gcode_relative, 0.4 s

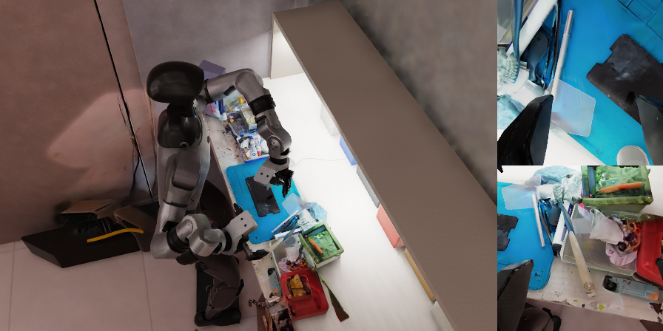R 172 -273 153, 74 32 -59, 39 -92 0, 81. L 243 -94 110, -5 -27 -96, -76 63 -13, 53. Camera 101 -850 1196, 5 62 -78, 100 -8 0

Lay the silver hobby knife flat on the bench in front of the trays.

T2 G91 G1 X-3.9 Y-20.5 Z-29.3 A2.9 B-6.0 C-5.2 S53.9
